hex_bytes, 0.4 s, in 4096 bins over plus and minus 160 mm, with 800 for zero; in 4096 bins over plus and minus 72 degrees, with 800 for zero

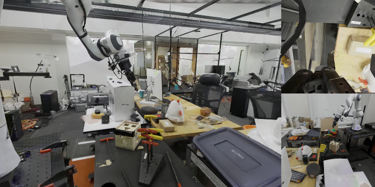R -43 125 872, 38 92 10, -31 3 95, 44. Camera 562, 0 20 98, 100 0 0

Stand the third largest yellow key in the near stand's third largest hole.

8069EF9B889976298D6F3
